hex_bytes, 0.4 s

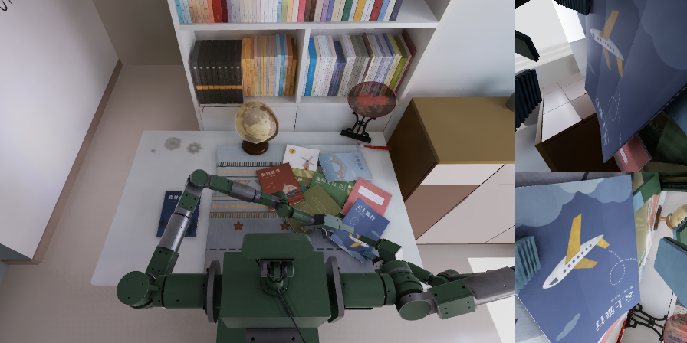R 414 1134 409, -57 52 63, -35 -85 38, 84. L 336 1126 475, 88 46 -9, -41 85 32, 86. Camera 1191, -1 83 56, 100 1 0

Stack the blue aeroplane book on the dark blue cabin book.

80080080080080080000481278882792C7FB75C001
